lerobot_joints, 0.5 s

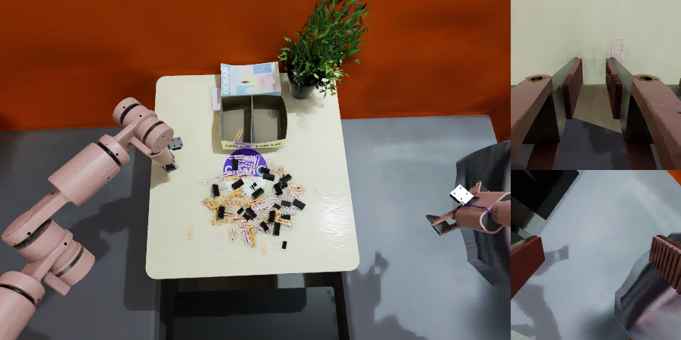R joints -73 54 121 -128 55 135 -16, 394 -438 127, 30 2 -95, 60 -78 17, 81. L joints -152 -95 135 -35 -42 78 29, 565 224 18, 8 -4 -100, -94 -34 -6, 21. Camera 207 23 943, 33 -3 -94, -3 -100 2
{"right_j1.pos": -73.0, "right_j2.pos": 54.3, "right_j3.pos": 121.5, "right_j4.pos": -127.9, "right_j5.pos": 55.1, "right_j6.pos": 134.5, "right_j7.pos": -15.7, "right_grip.pos": 100, "left_j1.pos": -151.7, "left_j2.pos": -94.7, "left_j3.pos": 134.8, "left_j4.pos": -34.8, "left_j5.pos": -42.0, "left_j6.pos": 78.0, "left_j7.pos": 28.9, "left_grip.pos": 25}

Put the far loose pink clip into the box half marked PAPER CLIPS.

{"right_j1.pos": -73.0, "right_j2.pos": 54.3, "right_j3.pos": 121.5, "right_j4.pos": -127.9, "right_j5.pos": 55.1, "right_j6.pos": 134.5, "right_j7.pos": -15.7, "right_grip.pos": 100, "left_j1.pos": -147.5, "left_j2.pos": -90.7, "left_j3.pos": 135.5, "left_j4.pos": -46.3, "left_j5.pos": -41.4, "left_j6.pos": 82.6, "left_j7.pos": 24.6, "left_grip.pos": 27}
